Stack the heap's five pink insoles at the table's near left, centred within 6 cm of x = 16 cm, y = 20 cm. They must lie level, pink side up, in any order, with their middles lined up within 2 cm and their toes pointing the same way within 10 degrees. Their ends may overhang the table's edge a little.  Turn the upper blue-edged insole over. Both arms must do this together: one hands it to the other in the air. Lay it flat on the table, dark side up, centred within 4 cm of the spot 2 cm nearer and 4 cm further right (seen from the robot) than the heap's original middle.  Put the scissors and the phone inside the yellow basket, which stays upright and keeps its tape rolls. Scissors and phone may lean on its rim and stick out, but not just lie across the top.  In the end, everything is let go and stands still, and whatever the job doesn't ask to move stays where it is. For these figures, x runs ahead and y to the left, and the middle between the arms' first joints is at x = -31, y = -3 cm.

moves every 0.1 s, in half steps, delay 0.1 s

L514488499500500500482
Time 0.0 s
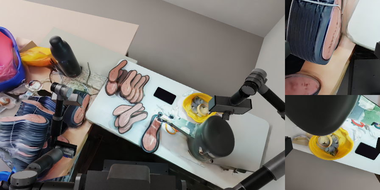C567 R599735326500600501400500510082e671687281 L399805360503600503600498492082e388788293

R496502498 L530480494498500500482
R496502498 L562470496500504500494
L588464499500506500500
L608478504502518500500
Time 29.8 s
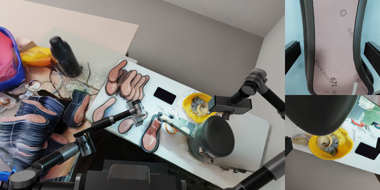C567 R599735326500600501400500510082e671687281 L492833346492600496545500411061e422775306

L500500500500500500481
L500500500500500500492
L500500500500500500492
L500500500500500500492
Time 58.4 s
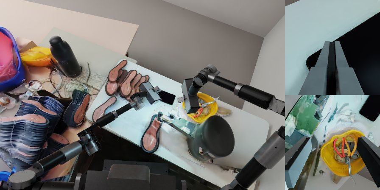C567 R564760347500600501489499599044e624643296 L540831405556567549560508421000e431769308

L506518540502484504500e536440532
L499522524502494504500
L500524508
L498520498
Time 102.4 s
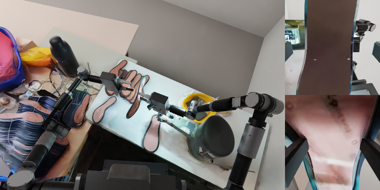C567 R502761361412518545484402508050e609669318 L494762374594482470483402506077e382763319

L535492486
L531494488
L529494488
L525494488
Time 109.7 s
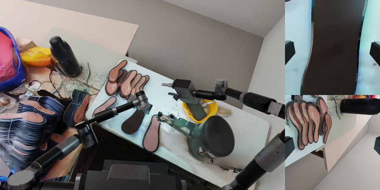C567 R538751367427556538450417526078e617635293 L502818357500600503588501453072e423763316

L425404516504488496500
L421408517504490496500
L427422516504490496500
L435428514504490498500e463496510
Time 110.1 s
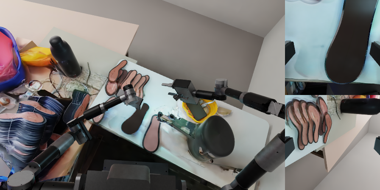C567 R538751367427556538450417526078e617635293 L485799361502600505592500460072e414763319

L455450511502494498500
L470466508502496498500
L484484505
L496496502
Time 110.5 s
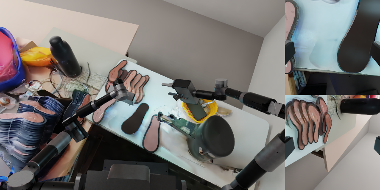C567 R538751367427556538450417526078e617635293 L478791362503600507593500463072e410762321

hold
hold
hold
hold
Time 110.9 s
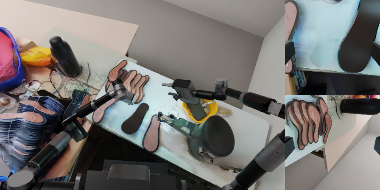C567 R538751367427556538450417526078e617635293 L478791362503600507593500463072e409762321

hold
hold
hold
hold
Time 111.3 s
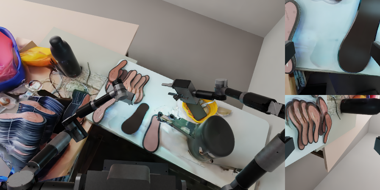C567 R538751367427556538450417526078e617635293 L478791362503600507593500463072e409762321

hold
hold
hold
hold
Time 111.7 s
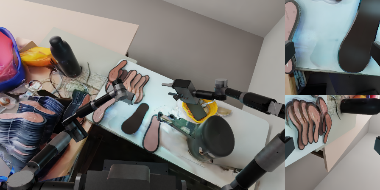C567 R538751367427556538450417526078e617635293 L478791362503600507593500463072e409762321

done
